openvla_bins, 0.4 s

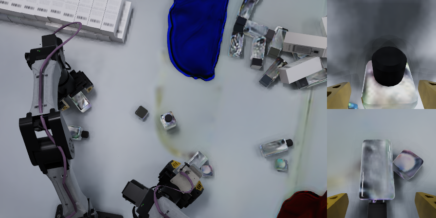R 70 195 1204, 50 -39 77, 73 66 -14, 71. L -270 -37 1265, 16 38 91, 78 -62 12, 71. Camera 1259, 0 -18 -98

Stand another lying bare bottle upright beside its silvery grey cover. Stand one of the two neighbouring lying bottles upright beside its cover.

130 125 132 128 128 129 194 128 128 127 129 128 128 194
